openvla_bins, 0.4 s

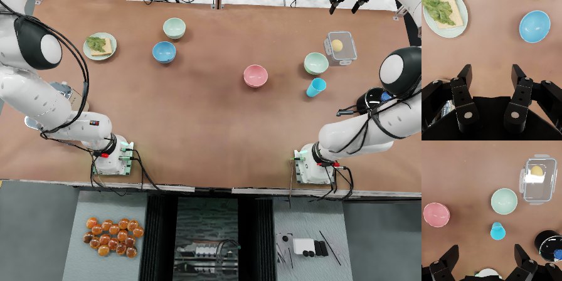R 541 -529 886, 1 41 91, 100 -5 2, 88. L -457 -626 858, -2 31 95, 100 3 1, 58. Camera 1116, 1 -28 -96

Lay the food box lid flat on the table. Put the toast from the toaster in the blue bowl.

187 139 180 137 128 130 254 75 189 133 128 136 137 125
